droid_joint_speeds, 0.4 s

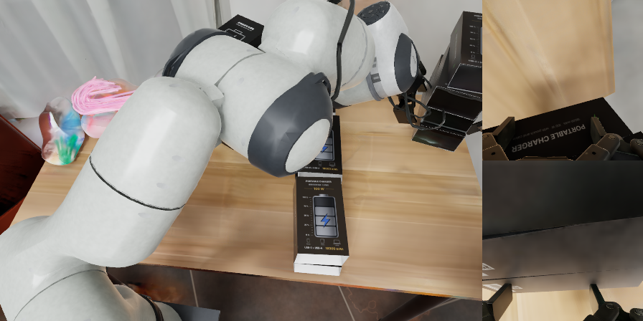R joints -3 38 -21 -102 55 105 -123, 587 -366 103, 2 70 -72, 93 -27 -24, 88. L joints -39 53 -1 -76 -42 152 -74, 629 -261 103, 16 -54 -83, 90 -26 34, 88. Camera -47 51 780, 55 15 -82, 16 -98 -8

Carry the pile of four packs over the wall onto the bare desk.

[-0.05, 0.19, 0.05, 0.09, 0.06, 0.09, -0.08, 0.00, 0.05, 0.20, -0.07, 0.13, -0.06, 0.06, 0.13, 0.00]
